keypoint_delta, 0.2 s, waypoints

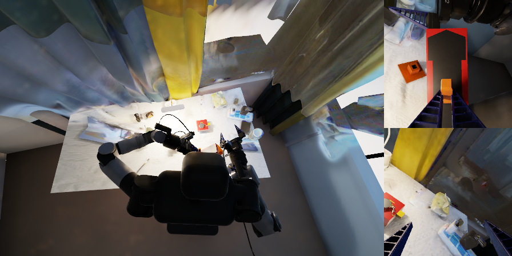R 240 1062 323, -25 19 95, 73 -61 31, 103. L 57 1089 190, 89 41 -22, 2 -51 -86, 14. Camera 1297, 1 95 30, 100 -1 0

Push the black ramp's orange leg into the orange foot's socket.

R504486486498497500475473498 L495502510513483528512473502
